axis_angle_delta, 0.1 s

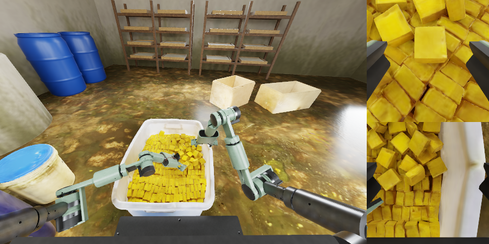R 623 -139 441, 41 -1 -91, -1 -100 1, 75. L 607 -13 286, 38 -56 -74, -82 -58 1, 64. Base. Camera 102 -2 1027, 79 -2 -61, -1 -100 2

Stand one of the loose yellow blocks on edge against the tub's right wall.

right position: 0.0 0.0 0.0; rotation: 0.09 0.99 0.10 0.1
left position: 0.0 0.1 -0.9; rotation: 0.86 0.42 0.28 1.2; gripper: 6.4
base: 0.0 0.0 0.0
